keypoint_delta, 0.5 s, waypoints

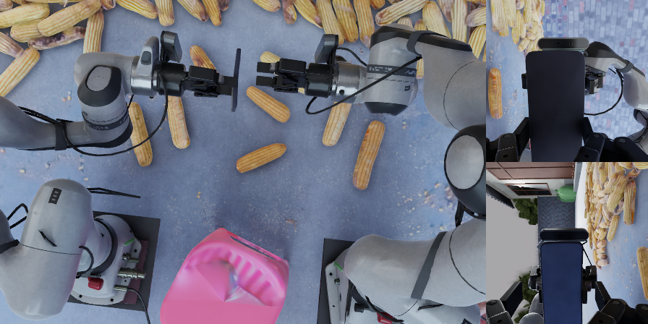R 32 984 354, -99 0 11, 0 100 -1, 84. L -22 987 324, 99 1 -12, 1 -100 0, 61. Camera 1304, 0 99 15, 100 0 0

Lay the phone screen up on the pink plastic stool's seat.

R466500504500496502500505502 L502500501500539498500460498
